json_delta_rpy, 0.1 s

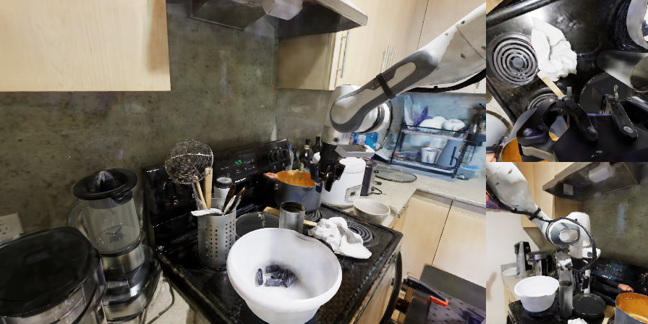R 510 -98 204, 5 4 -100, 36 93 5, 36. Camera 192 677 548, 64 -71 -31, -74 -68 3

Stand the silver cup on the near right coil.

{"arm": {"position": {"x": 2.5, "y": 7.5, "z": 1.0}, "rotation": {"roll": -0.1, "pitch": 0.2, "yaw": 0.4}, "grip": 0.45}}
